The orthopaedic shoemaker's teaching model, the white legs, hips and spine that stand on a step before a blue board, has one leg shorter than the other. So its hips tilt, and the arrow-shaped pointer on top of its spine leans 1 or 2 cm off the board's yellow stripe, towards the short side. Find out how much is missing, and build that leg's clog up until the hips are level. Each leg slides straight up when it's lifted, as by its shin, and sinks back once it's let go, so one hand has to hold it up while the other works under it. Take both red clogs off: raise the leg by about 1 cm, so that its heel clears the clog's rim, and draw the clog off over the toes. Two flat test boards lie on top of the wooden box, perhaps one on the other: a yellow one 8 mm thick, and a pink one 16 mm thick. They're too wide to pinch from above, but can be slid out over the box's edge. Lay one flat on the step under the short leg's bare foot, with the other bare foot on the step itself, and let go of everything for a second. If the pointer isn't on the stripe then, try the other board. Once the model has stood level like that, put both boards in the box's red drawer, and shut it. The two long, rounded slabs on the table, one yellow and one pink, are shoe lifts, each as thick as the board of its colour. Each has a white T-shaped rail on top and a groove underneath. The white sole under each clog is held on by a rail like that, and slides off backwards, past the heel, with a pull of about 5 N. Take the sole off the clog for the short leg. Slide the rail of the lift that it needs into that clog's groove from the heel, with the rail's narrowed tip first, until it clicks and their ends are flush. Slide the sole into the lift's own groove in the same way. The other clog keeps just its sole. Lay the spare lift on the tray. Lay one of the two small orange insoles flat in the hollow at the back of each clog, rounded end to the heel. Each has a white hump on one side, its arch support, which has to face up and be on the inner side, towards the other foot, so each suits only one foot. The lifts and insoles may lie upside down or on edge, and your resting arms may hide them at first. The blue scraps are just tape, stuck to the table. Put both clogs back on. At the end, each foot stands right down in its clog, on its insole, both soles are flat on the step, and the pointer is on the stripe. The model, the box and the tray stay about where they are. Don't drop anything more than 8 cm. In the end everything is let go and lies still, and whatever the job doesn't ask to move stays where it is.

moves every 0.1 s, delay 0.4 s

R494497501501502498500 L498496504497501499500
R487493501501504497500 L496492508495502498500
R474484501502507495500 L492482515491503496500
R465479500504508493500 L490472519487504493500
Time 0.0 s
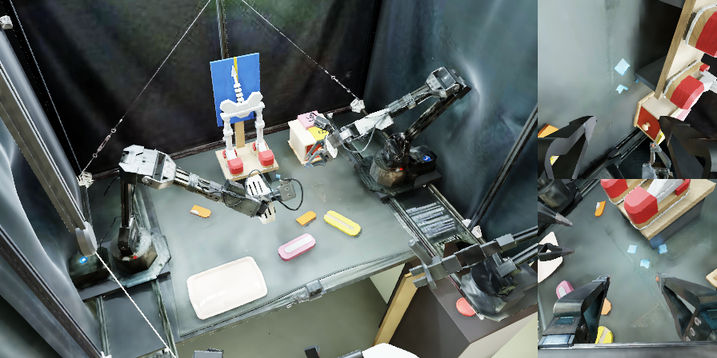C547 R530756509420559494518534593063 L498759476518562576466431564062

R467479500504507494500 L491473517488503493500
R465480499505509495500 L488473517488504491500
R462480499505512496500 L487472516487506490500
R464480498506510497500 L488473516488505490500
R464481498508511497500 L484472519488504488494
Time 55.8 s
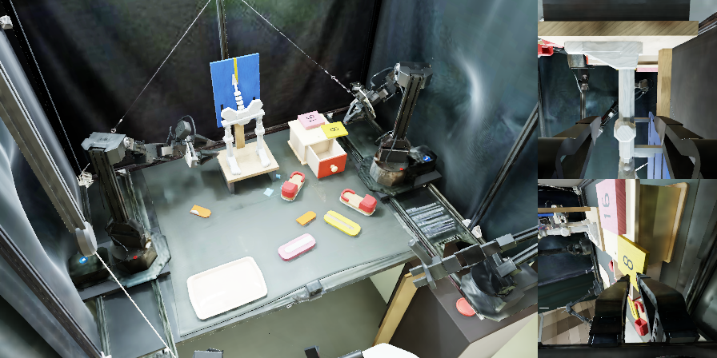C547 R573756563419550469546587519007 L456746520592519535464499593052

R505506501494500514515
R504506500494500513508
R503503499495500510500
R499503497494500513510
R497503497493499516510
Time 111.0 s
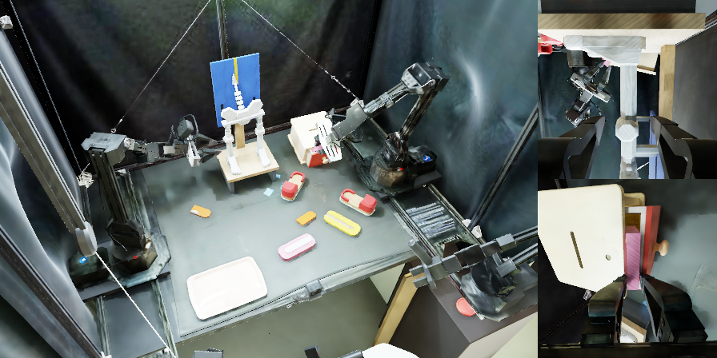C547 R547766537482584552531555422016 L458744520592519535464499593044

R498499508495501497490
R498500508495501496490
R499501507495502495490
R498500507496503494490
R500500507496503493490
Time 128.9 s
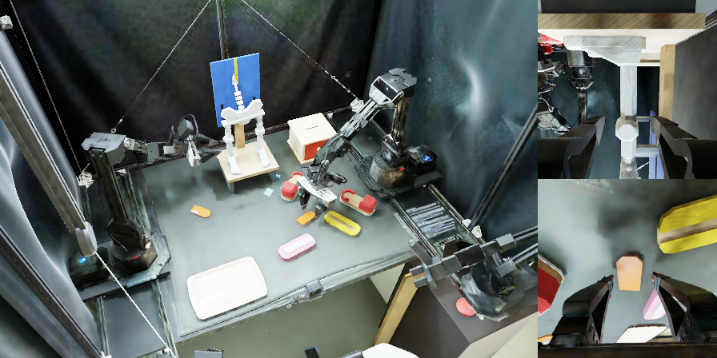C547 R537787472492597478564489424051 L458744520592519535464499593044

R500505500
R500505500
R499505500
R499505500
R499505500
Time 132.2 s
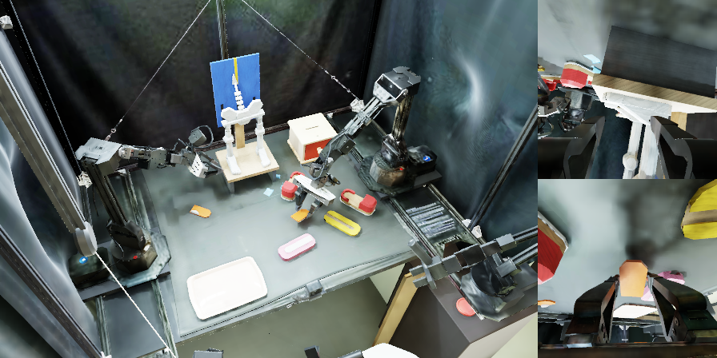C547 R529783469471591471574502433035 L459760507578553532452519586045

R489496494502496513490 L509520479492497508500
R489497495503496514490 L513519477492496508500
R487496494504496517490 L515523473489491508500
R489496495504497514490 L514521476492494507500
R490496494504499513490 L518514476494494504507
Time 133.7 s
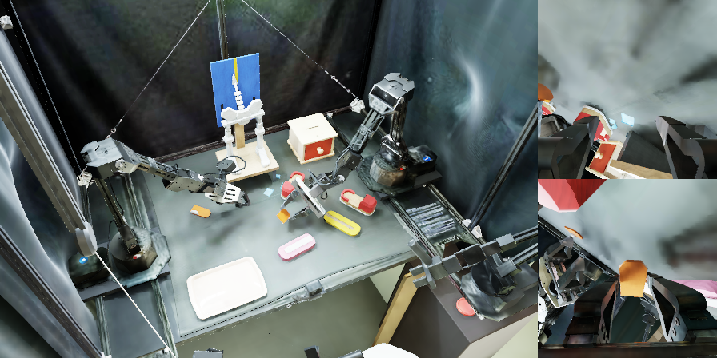C547 R512778466424562478562558447035 L480774480559574532422541548057

R495472482513505517490 L520479473502493484500
R497471481513505517490 L519480470501494483500
R499470482513506516490 L516480473500495482500
R500468482514507515490 L514479475499496481500
R503466481514508515490 L513479476499499480500
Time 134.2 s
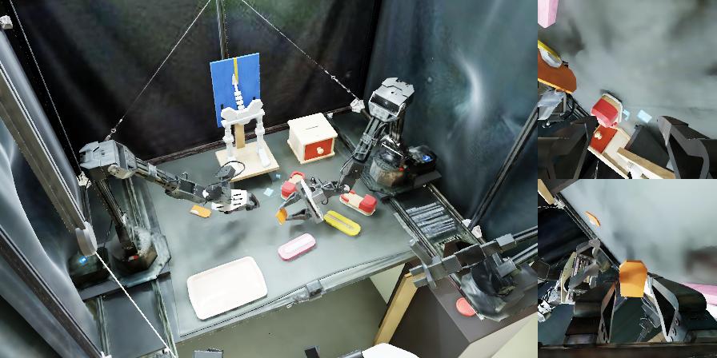C547 R510773463413549490548576457035 L489768471564565541423557529060

R505465480514508515490 L512479476498501480500
R507464480514508515490 L512479476498502479500
R509463480515508514490 L511480474497504480500
R510464481514508514490 L511481474497505480500
R510465482513508513490 L511483473496506481500
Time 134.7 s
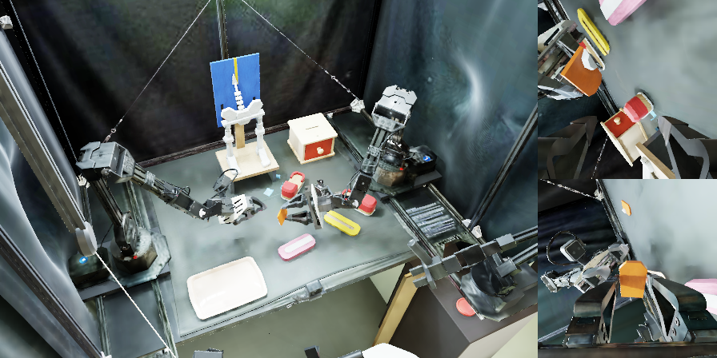C547 R509761457405530508527593474035 L495759460577547544442579517060

R508471485510506510490 L511485473496506482500
R506478489506504507490 L511486474497507484500
R503484492503502505490 L509490479498506489500
R502488494501501504490 L507494483499505492500
R501491495501500503490 L507493484499505492500
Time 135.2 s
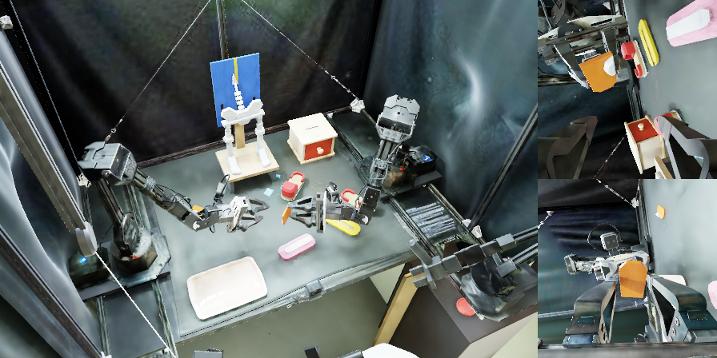C547 R513748450403510523509600495035 L500748451589524539471596508060

R501492495 L507494484499505492500
R500492495 L507494486500504493500
R500492495 L507494487500504494500
R501494496 L506495488501503496500
R501496498 L506495488500503496500
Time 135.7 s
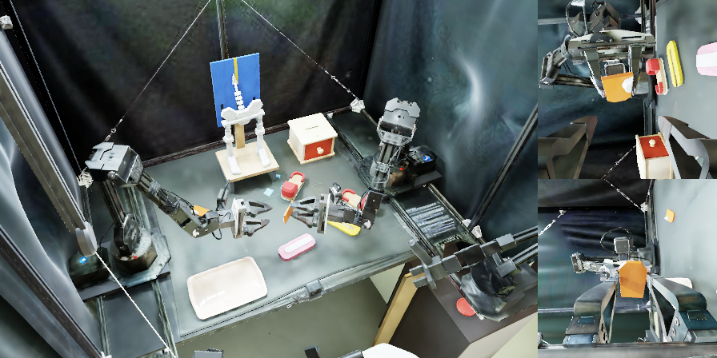C547 R514745449404505527505600500035 L503743445594510533488599502060

R500497499 L506495488500504495500
L506494489500504495500
R499498500 L505496490501503497500
L504497492502502498500
L503498493
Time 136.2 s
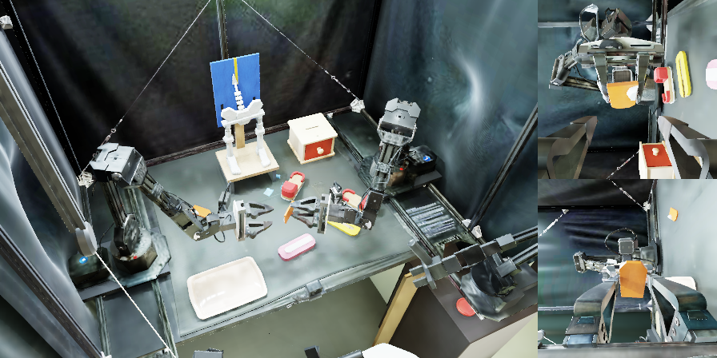C547 R514744448404503526503600500035 L504741442595505531495600499060

L503498494
L503499494
L503499494
L502500494
L502500496
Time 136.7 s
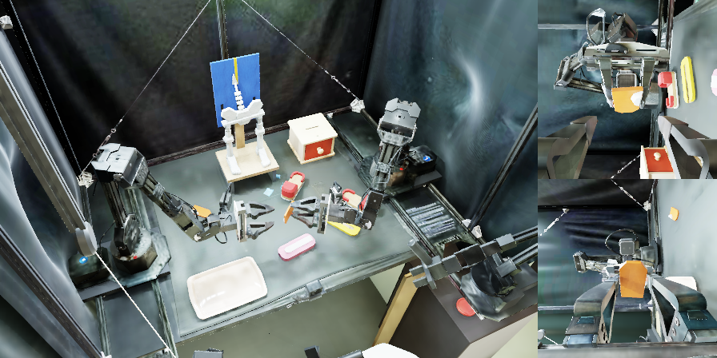C547 R514744448404503526503600500035 L505740441595502530498600498060

hold
hold
hold
hold
hold
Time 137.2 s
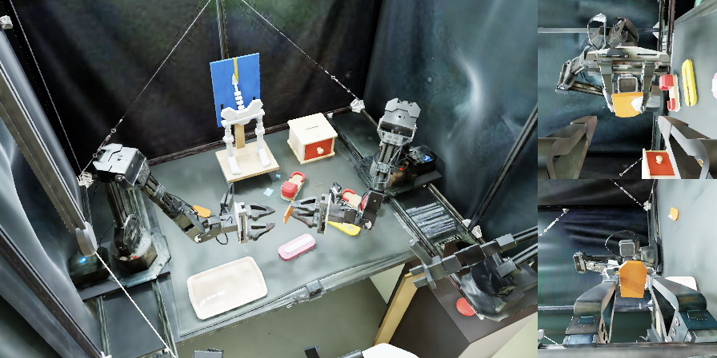C547 R514744448404503526503600500035 L506740439596501529499600499060

hold
L502500501
L503500501
L508500503
L511501505
L514502507
L513501510
L511501510
L509500508
L508501508
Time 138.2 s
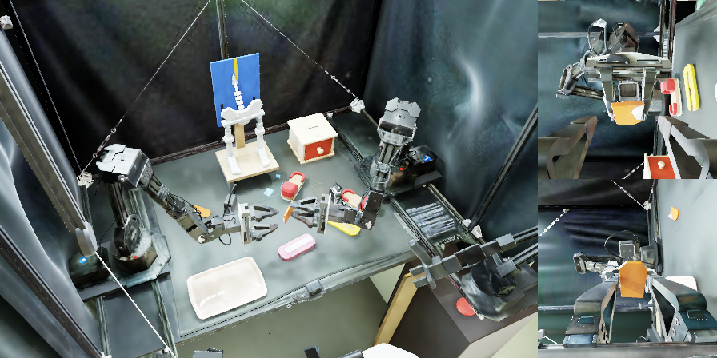C547 R514744448404503526503600500035 L509740438596501527499600500060

L507501507
L506500508
L505500508
L505500507
L503500507
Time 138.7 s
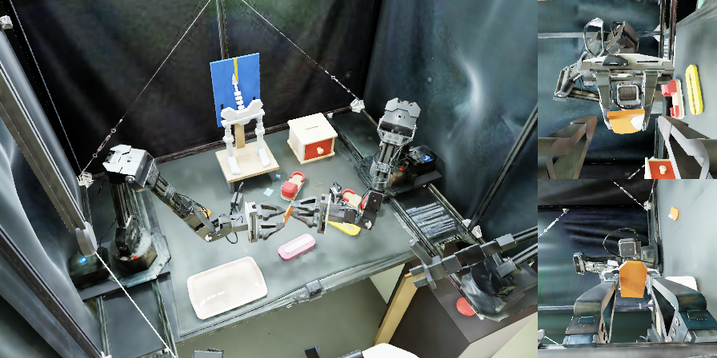C547 R514744448404503526503600500035 L514740440596501527499600501060

L501499507
L500500506
L500499506
L500499506499499500462
L500499506499499500462
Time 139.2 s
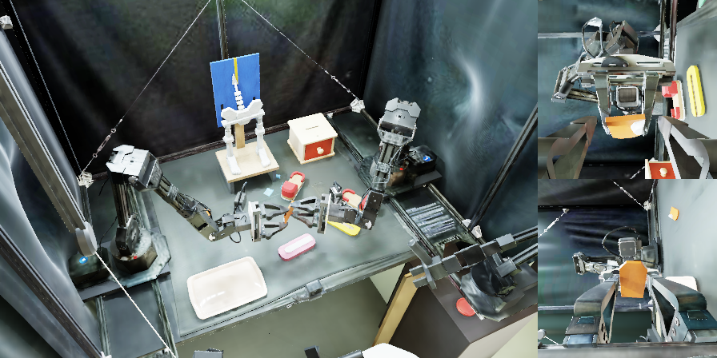C547 R514744448404503526503600500035 L516741440596501527499600501060

L500499504499499500476
L499500503499500500489
L499500503499500500489
L499500503500500500489
L499500503
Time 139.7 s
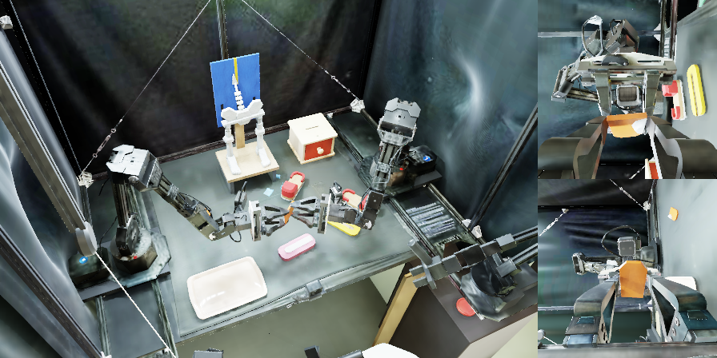C547 R514744448404503526503600500035 L516740441596501527499600501035

L499500502
L499499503
L499500503
L499500502
L499500502
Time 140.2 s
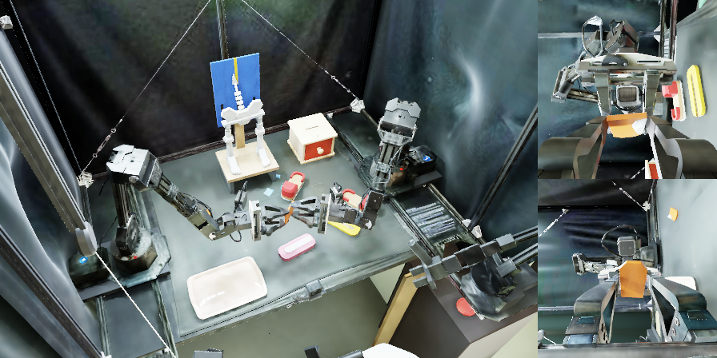C547 R514744448404503526503600500035 L516740441596501526499600501035

L499500503
L499500502
L499499503
L499500503
L499500502
L499501503
L499500503
L499500503
L499499503
L499500503
L499500503
L499500503
L499500503
L499500503
L499500503
R500499499499499500516 L499500503
R500500500500499500516 L499500502
R500500500500500500510 L499500503
R500503503 L500500497
R501503503 L500499494
R501502502 L500499495
R500502501500500500505 L499499495
R500502501500500500505 L497500495
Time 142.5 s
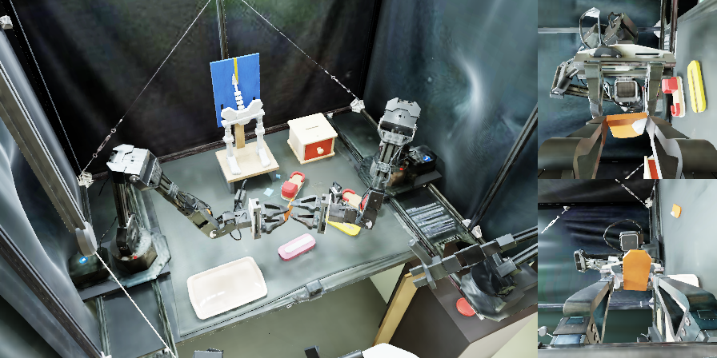C547 R514743447403502525502600500050 L516741443596501528499600500035

R504501500 L493500495
R508501499 L490500495501500501490
R519501495 L490504496503499505490
R528501492 L492507497506499508490
R533501489 L493514499508499514490
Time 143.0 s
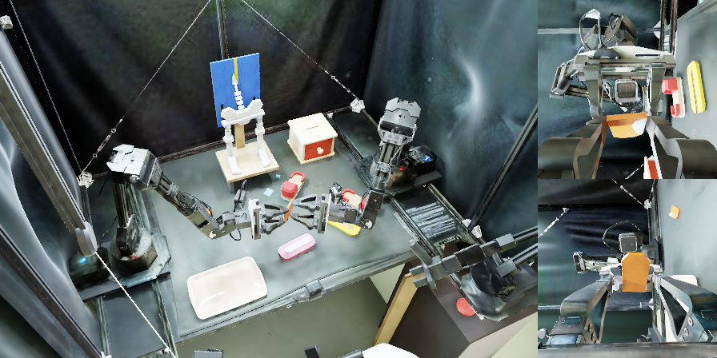C547 R514743447403503526503600499054 L516741443596501528499600500035

R534500490 L495517502510498517490
R526500492 L495519503511498518490
R519500495 L496517502511499518490
R511500497 L497515503510499517490
R506500499 L498513505510499517490
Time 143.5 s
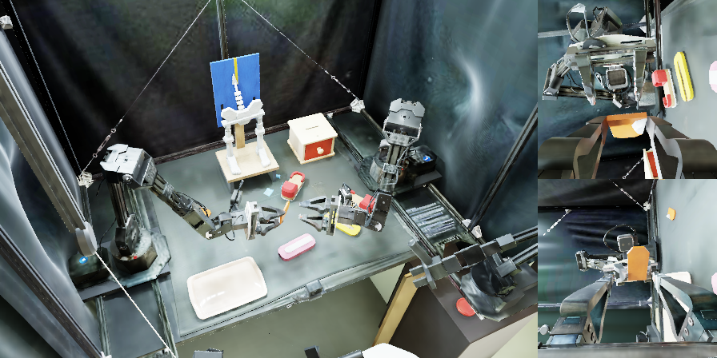C547 R522744446404502527503600500054 L512744443595511531486599508035

R504500498 L497514505510500517490
R504500498 L497514506509500517490
R504500497 L496514507509500517490
R504500497 L496513509509500517490
R503500498 L494514511508501518490
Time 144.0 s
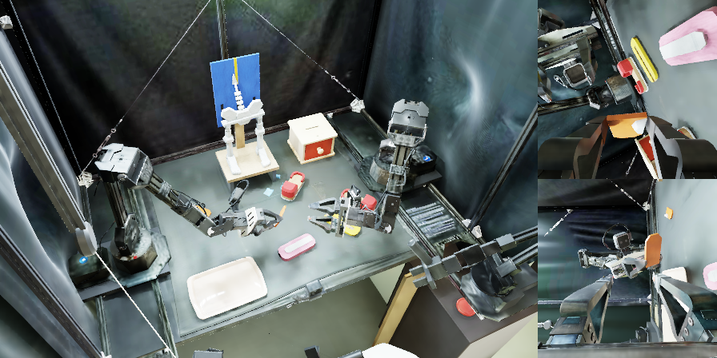C547 R527744445404502527502600500054 L510754446587532537458587525035

L494515513508501518490
L493516515508501518490
L493517516508501518490
L492519516507502518490
L490521517507502519490
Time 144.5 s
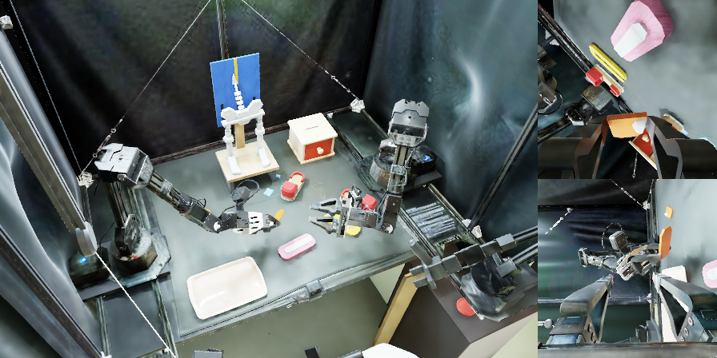C547 R528744444403502526502600500054 L507762449576549542436565540035

L490520519507502519490
L490520519506502519490
L490518520505502519490
L489517520505503519490
L490518519504503517490
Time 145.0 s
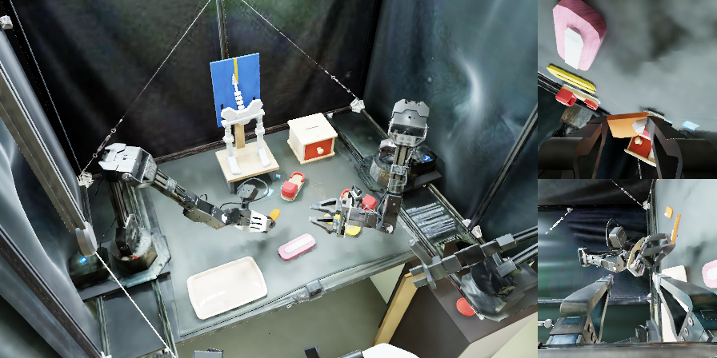C547 R528744444403502526502600500054 L502770455562562547423537552035

L491518517504502514490
L494514511502501509490
L498513507501500505490
L501512505501500503490
L501513504
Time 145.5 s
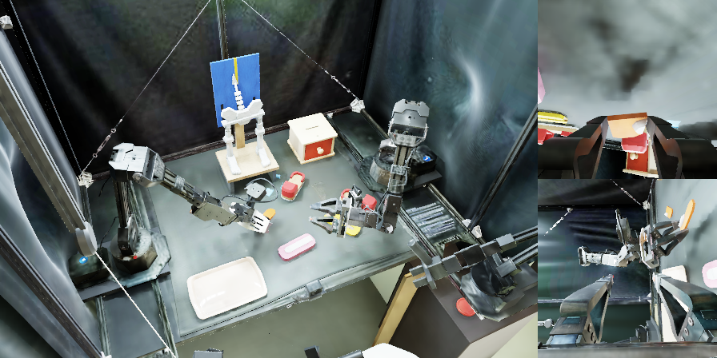C547 R528744444403502526502600500054 L497778463545573551420508560034

L501511503500500502490
L501510504
L502510503
L502509503
L503509502
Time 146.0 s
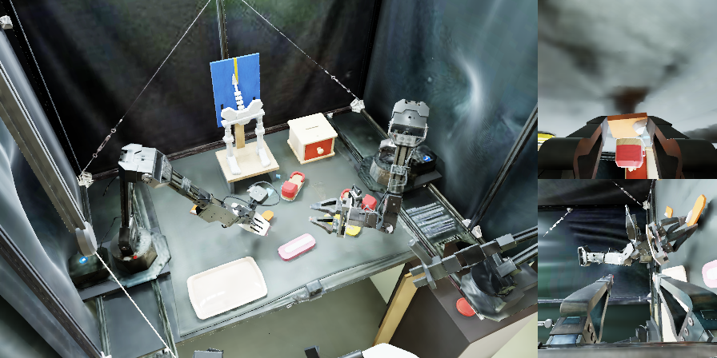C547 R528744444403502526502600500054 L496783465540575552421500561034

L502507502
L502504502
L501502502
L501501502
L501501502
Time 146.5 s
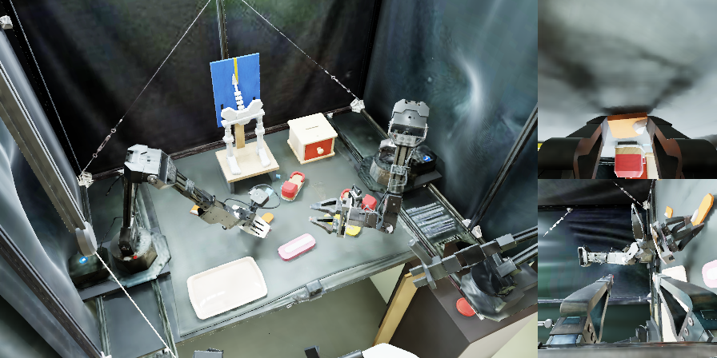C547 R528744444403502526502600500054 L496787466539576552421499561034

L501501502
L501501501
hold
hold
hold
hold
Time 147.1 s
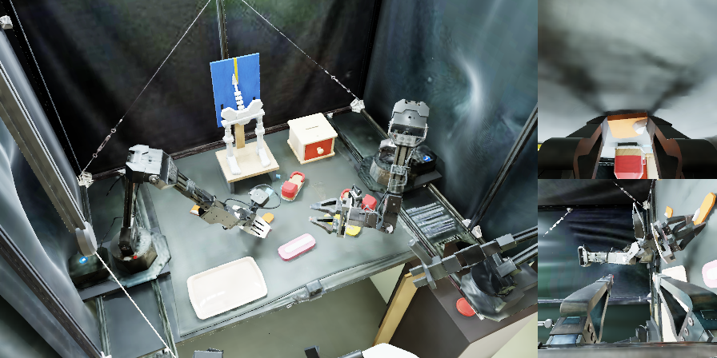C547 R528744444403502526502600500054 L496787466540576552421500561034

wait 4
L499501500500500500514
L500501500500500500511
L500501501500500500507
L498501501
hold
hold
L498501501
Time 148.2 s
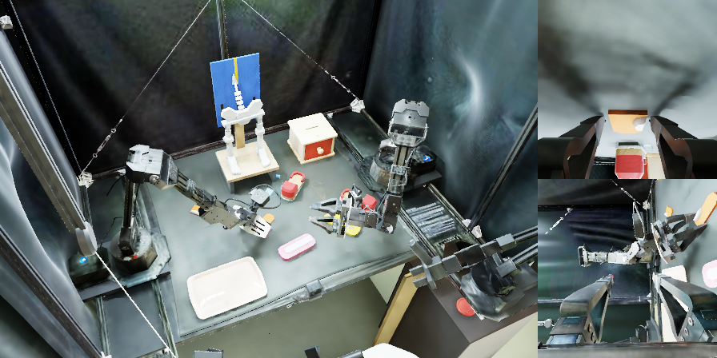C547 R528744444403502526502600500054 L496787466540576552421500561044

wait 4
L498495500
L497489499
L494476501
L494463505
L490454519
L485454532
L481456542
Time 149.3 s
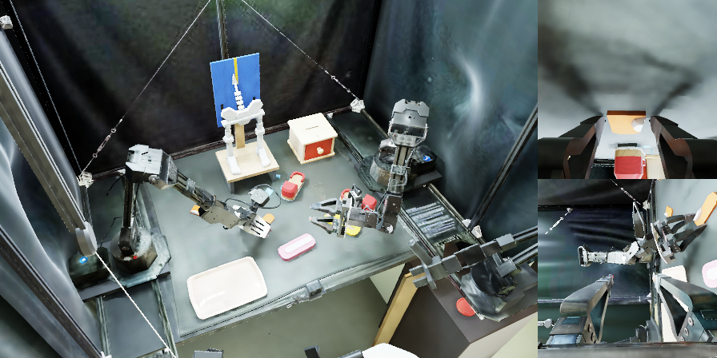C547 R528744444403502526502600500054 L496786466539576551421499561044

L480460544
L485468533
L491474524500499497500
L499481511501500497500
L503485504501501497500
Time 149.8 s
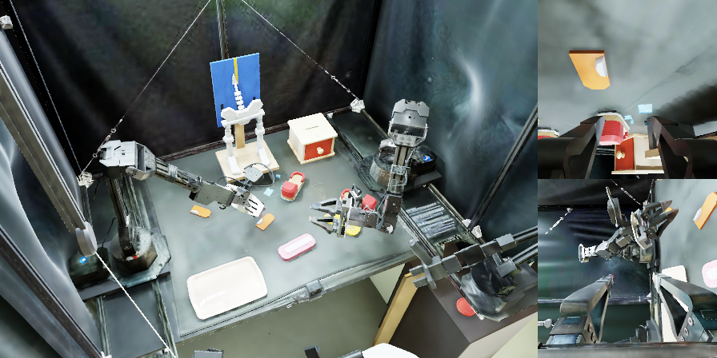C547 R528744444403502526502600500054 L489771477538577552421498561044

L505488500501501497500
L505489500501501497500
L504489501502501497500
L504489501502501497500
L503492501
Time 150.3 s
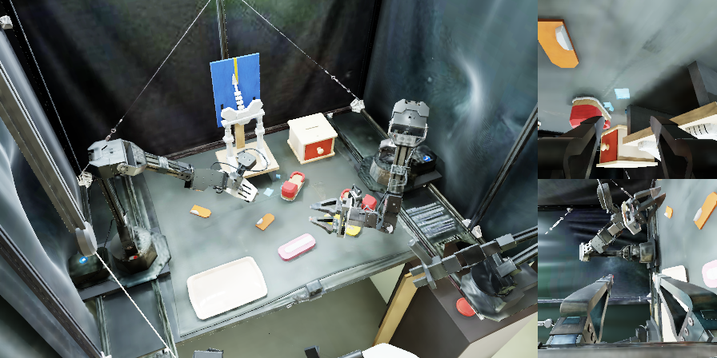C547 R528744444403502526502600500054 L485766485537577552420498560044

L502495500
L501498500
hold
hold
hold
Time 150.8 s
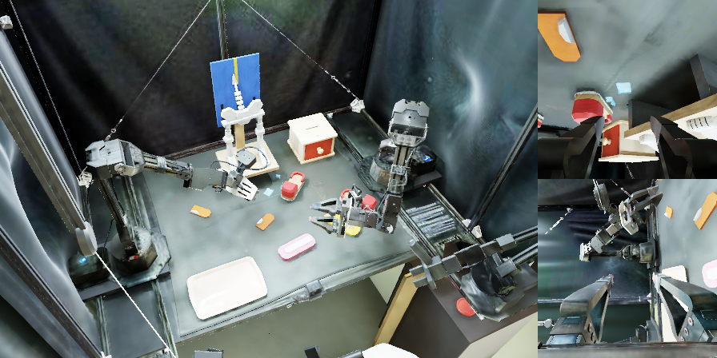C547 R528744444403502526502600500054 L486763486539576552420499560044

R496502500502498499500 L496497494
R493503498504496498500 L492493488
R487504497507494497500 L484489478
R482506498509493496500 L478490469499500502500
R481506499509493496500 L478491469
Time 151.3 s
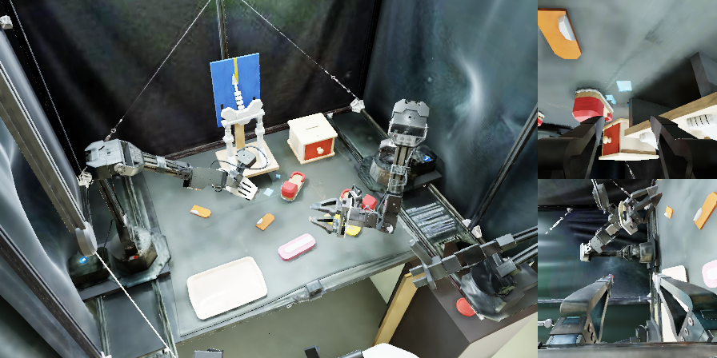C547 R528744444403502525502600500054 L486762486539575553420499560044

R481506499509492497500 L476491469
R482507498510491497500 L474491469
R481507498510491496500 L471491467499501503500
R487504499507494497500 L480498477499501503500
R486504499507493497500 L479498478499501503500
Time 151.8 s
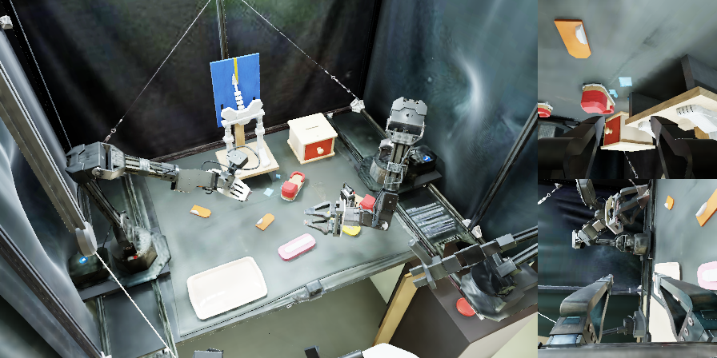C547 R524746441401505515507599511054 L480755477540574554420500560044

R484506498509491497500 L474497476
R483507499510492497500 L473495474
R480508499512490496500 L477497478
R479510498514488495500 L480501482500501503500
R477512499515486494500 L487504489500501503500
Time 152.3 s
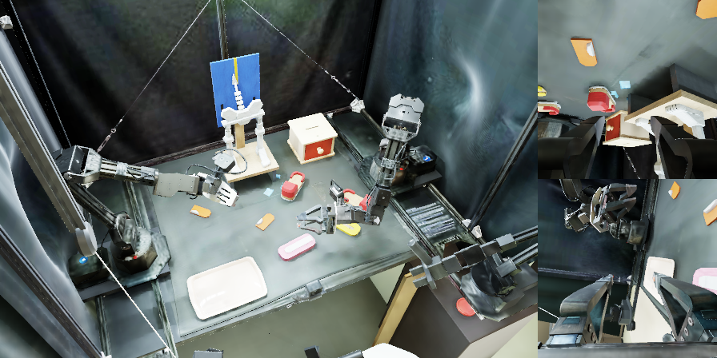C547 R518749439400510502510596525054 L471749467541574553420501560044

R478512500515486494500 L492507494500501503500
R479511500515486495500 L495509498500500504500
R480511500516485495500 L497509498500501503500
R481511501516485494500 L497509497500501503500
R483510502515486494500 L497510498500501504500
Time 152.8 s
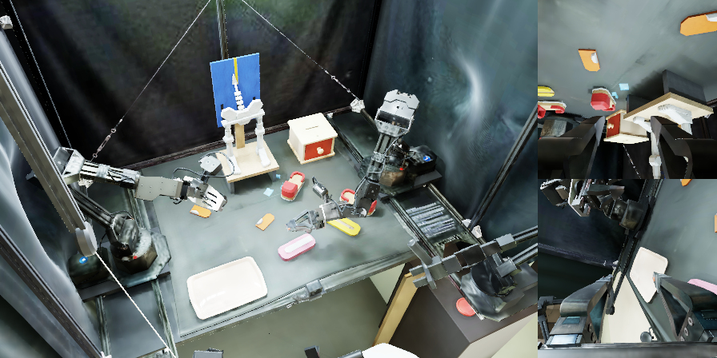C547 R510754437403519486510588546054 L463745460541574553420502560044

R483509503515486494500 L498507498500501503500
R484507502515486495500 L499505499
R483504503514486495500 L500504499
R484504504514486495500 L500503500
R485503505514486495500
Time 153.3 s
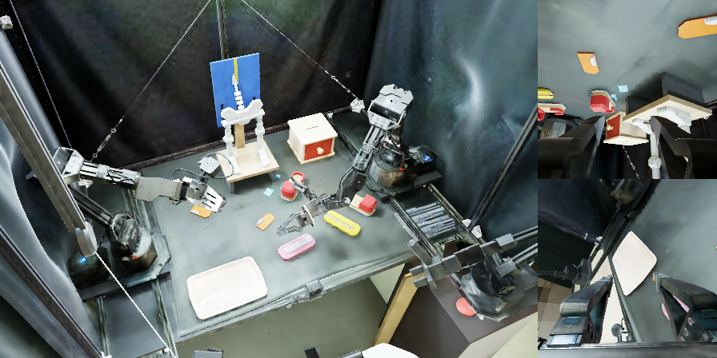C547 R504761436411534470505573568054 L463746459541575553420501560044

R486502506514487495500
R487500507514487495500
R487500508514487494500
R487500510514486494500
R487501512513486494500
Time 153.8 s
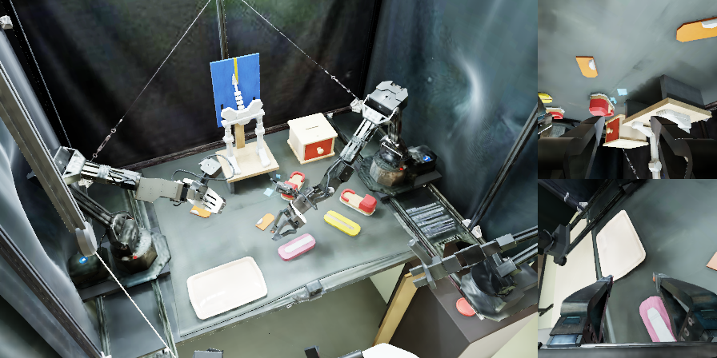C547 R500767438424552460494555583054 L462747459540575552420500560044

R489503514512486494500
R490506514511487493500
R490509516511487492500
R491509517512486493500
R491508518512486494500
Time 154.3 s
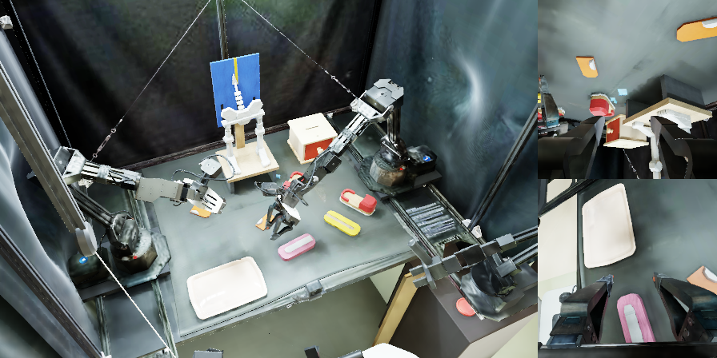C547 R498770441441568458476535591054 L462747459540575552420500560044

R492508519513485494500
R493509521513486493500
R492507521513486494500
R493508521514486494500
R493506521514486494500
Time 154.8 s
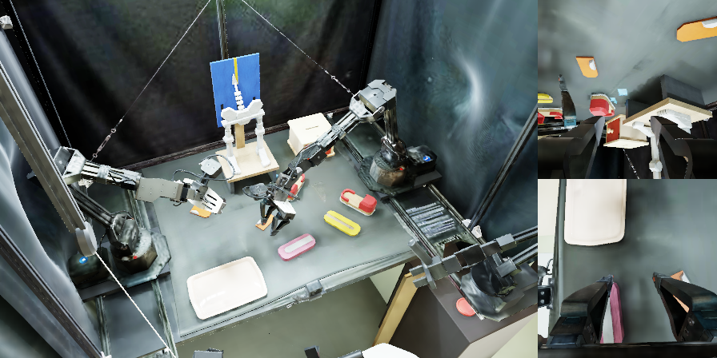C547 R497774448459582460456521587054 L462747459540575552420500561044

R494506521514487494500
R494505522514487494500
R494506523514487494500
R494506521513488495500
R494503515508493497500
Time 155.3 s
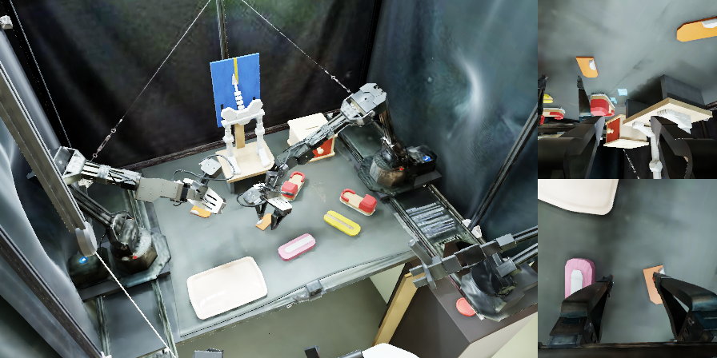C547 R497778457477593472436507577054 L462747459540575552420500561044

R495505509504497498500
R494506507503499498500
R495507506502499499500
R495506505502499499500
R494503504
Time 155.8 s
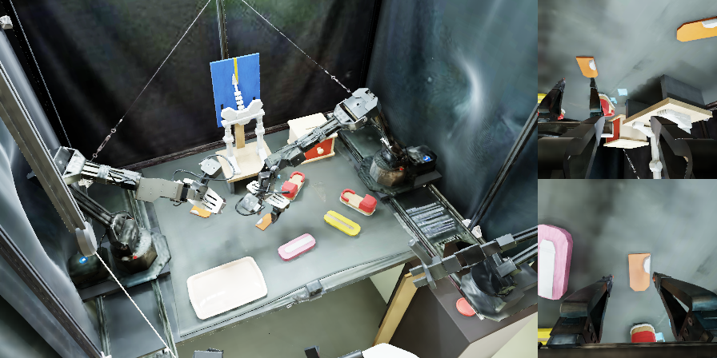C547 R497781465488598486423499563054 L462747459540575552420500561044

R495504502
R495505501
R495505501
R495504502
R496503501
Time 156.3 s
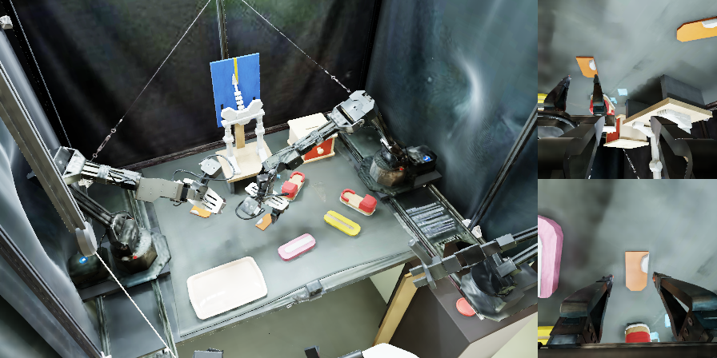C547 R497784467491599491420498560054 L462747459540575552420500561044

R496500501
R497501501
R497500501
R497500502
R497499501
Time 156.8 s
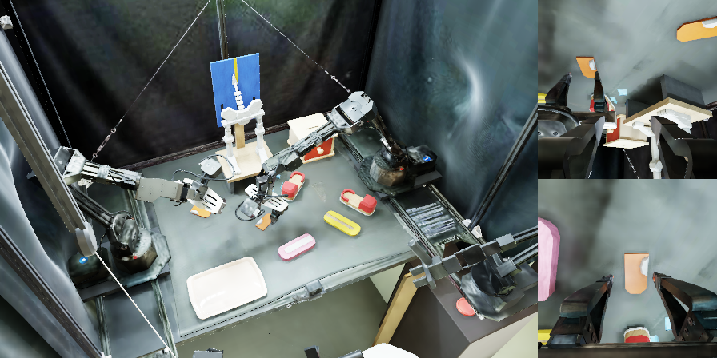C547 R497785467490599491420498560054 L462747459540575552420500561044

R498499500
hold
hold
hold
hold
hold
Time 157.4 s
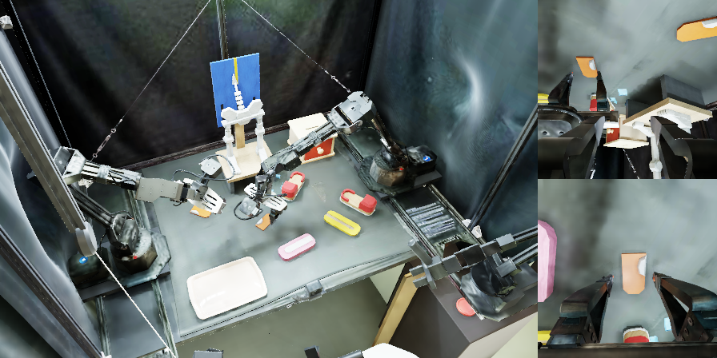C547 R496785468490599490421499561054 L462747459540575552420500561044

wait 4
R499503500
R498506501
R498506501
R498506501
R498507501
R499507502
R499505502
R500505502
R500506502
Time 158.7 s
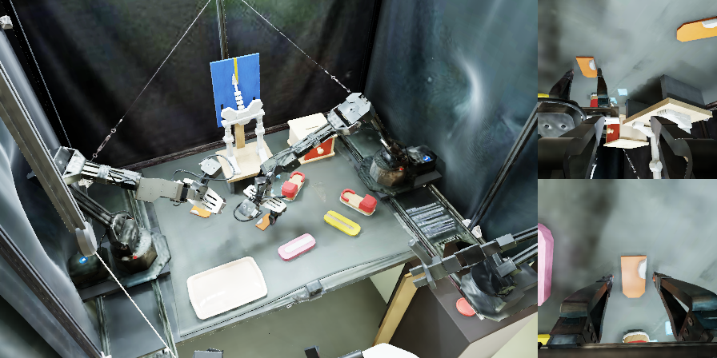C547 R496788467491599490421499562054 L462747459540575552420500561044

R501507502
R502507502
R502508503
R503508503
R502509504
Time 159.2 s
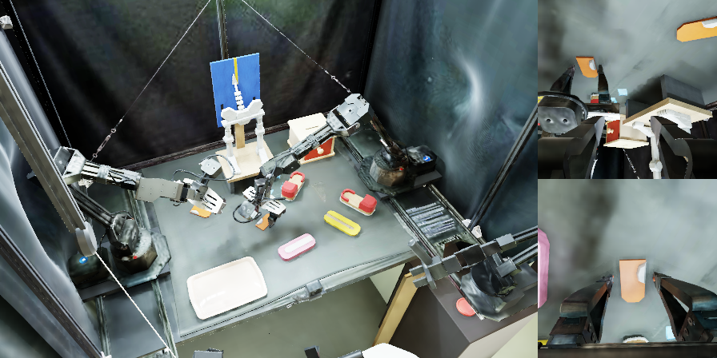C547 R495789467490599489421498562054 L462747459540575552420500561044

R503507503500500499468
R500500500500500500468
R500500500500500500481
R501501501500500500487
R500500500500500500487
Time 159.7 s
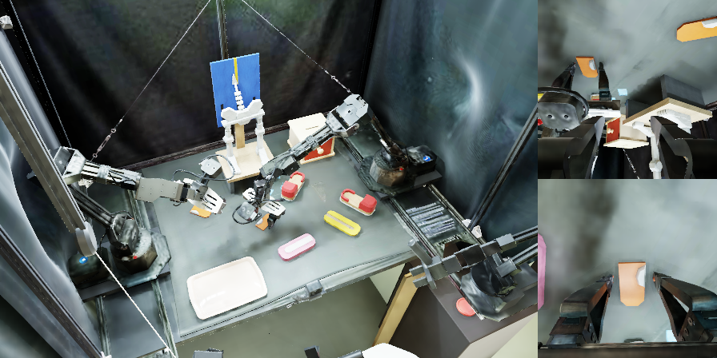C547 R494790467489599489422498562048 L462747459540575552420500561044

R501500500500500500487
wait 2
R501496499 L502506503502501500500
R501491500 L505511505505503498500
R502480506499499500490 L508524510509506498505
R502469511498498501490 L511532513511509497505
R500468511498498502490 L509527511509509498500
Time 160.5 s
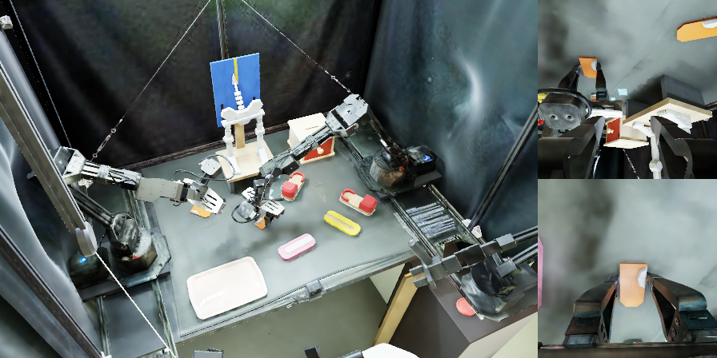C547 R493790467488599489422498562036 L463747459540575553421500561044

R503469519496498502490 L506524511509509499500
R507469526495497502490 L505525513509509499500
R508467531495498503490 L505526513510511499500
R510469534495498503490 L502524512509511500500
R513473534495497502490 L500522511508512501500
